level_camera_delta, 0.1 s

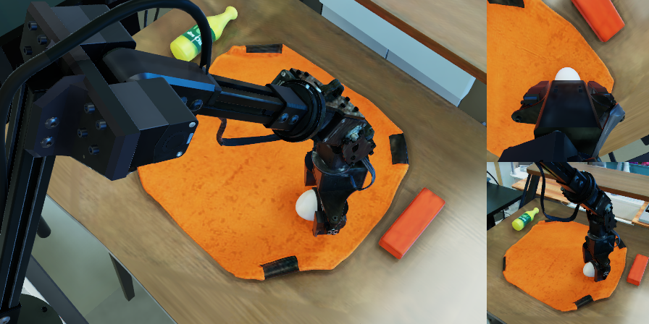R 85 603 300, 1 100 0, 10 -1 -99, 56. Camera 629, 0 86 50, 100 0 0

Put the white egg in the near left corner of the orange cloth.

R500503499500498500500
